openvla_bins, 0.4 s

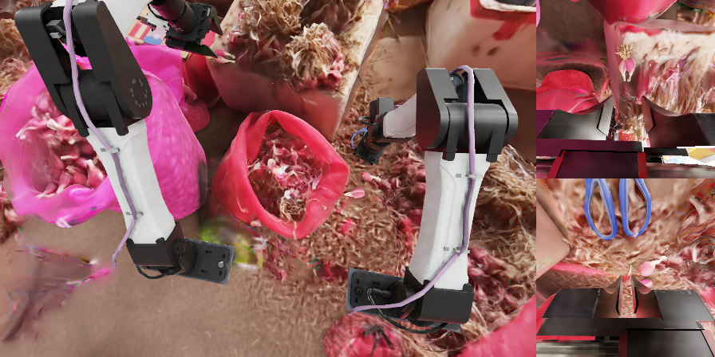R 315 -65 825, 20 9 98, 81 55 -21, 16. L -140 -353 635, 16 -7 99, 26 -96 -11, 55. Camera 871, -8 -27 -96

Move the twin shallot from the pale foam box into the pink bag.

129 130 133 128 128 128 0 127 127 131 128 128 129 164
